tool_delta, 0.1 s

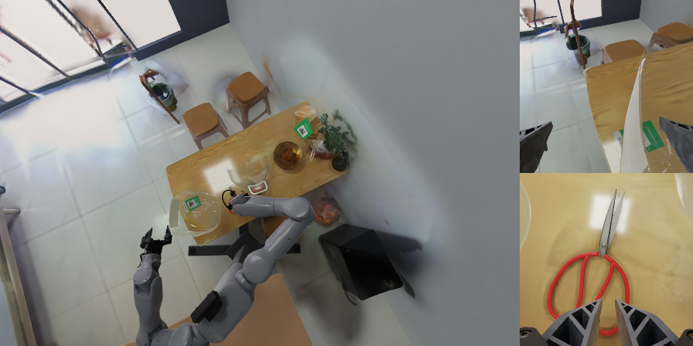R -139 1291 54, -17 98 14, 81 6 58, 9. L -515 1099 -100, -15 60 79, 98 2 18, 80. Camera 1402, 0 98 17, 100 0 0

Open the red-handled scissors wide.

R501484538494487516499 L516521521491487509490
